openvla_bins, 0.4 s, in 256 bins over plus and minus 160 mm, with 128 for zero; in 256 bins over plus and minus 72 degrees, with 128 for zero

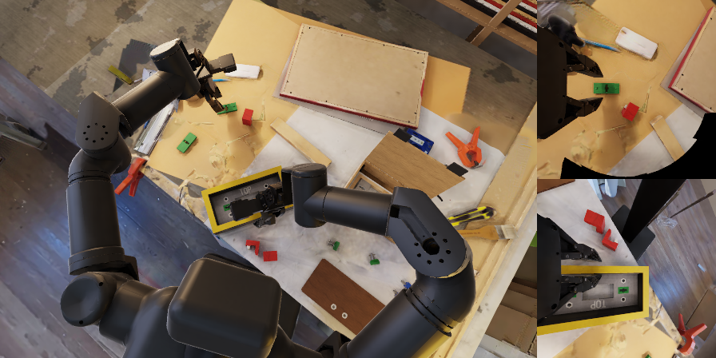R -41 115 910, -33 37 87, -33 -91 26, 31. L -174 -272 1029, 24 22 95, 24 93 -27, 52. Camera 957, 1 -29 -96

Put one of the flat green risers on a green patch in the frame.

128 127 123 128 128 128 84 128 128 128 128 128 128 122
